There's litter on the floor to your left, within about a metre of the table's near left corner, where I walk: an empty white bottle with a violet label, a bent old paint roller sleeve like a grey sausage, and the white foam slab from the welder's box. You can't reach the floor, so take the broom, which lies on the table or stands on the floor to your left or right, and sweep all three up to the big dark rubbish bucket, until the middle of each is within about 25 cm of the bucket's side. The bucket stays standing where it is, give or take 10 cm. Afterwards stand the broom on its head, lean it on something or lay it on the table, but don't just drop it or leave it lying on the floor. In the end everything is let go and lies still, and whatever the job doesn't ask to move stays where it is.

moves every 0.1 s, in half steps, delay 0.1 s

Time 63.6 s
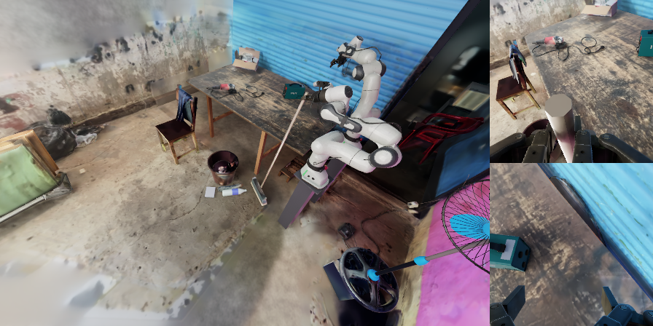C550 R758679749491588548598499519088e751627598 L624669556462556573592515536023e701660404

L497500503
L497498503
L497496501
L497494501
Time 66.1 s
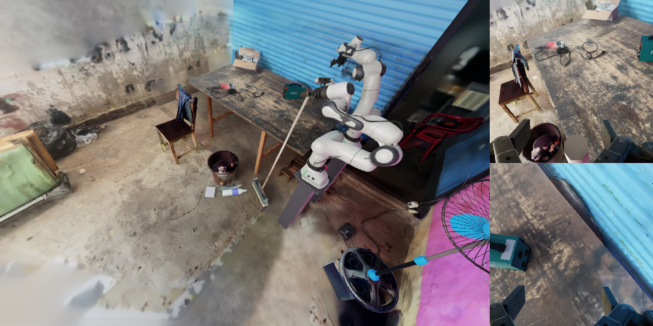C550 R758679749491588548598499519088e751627598 L623663556461555574592516536084e702659406

L501522496
L504512499
L508504503
L508500503
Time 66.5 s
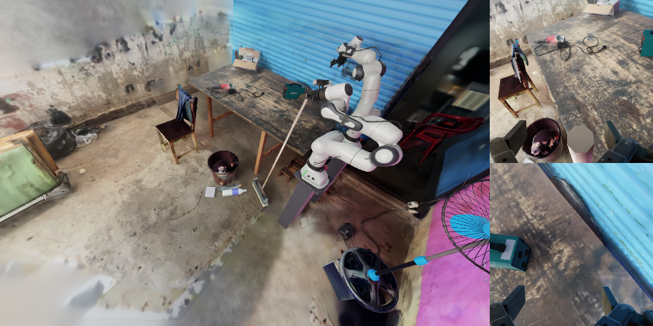C550 R758679749491588548598499519088e751627598 L622667555462557572592516536088e702659406

L509500503
L508500503
L506500502
L505490497
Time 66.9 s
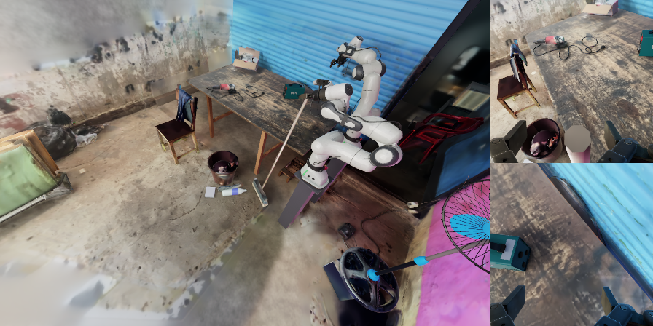C550 R758679749491588548598499519088e751627598 L623667556462557573592515536088e701659406

L504482495
L506456487
L511432480
L513408473
